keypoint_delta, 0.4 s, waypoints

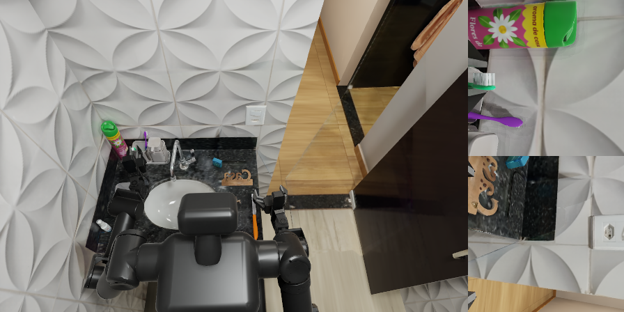R 167 1117 516, -17 28 95, 98 -2 19, 107. L -432 1083 679, -27 9 96, 96 0 27, 22. Camera 1223, 2 86 52, 100 -2 0

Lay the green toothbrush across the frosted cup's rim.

L502504500479501493521501505
